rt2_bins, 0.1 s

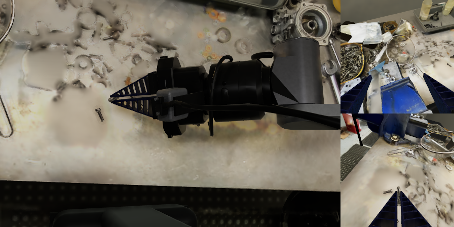R 259 111 56, -2 88 -48, 96 15 23, 8. L 242 422 228, 76 -30 -58, -38 -93 -2, 103. Camera 156 199 716, 11 -26 -96, -3 -97 26

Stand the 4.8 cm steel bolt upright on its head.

0 129 132 128 132 131 125 255 128 128 128 128 128 128 0
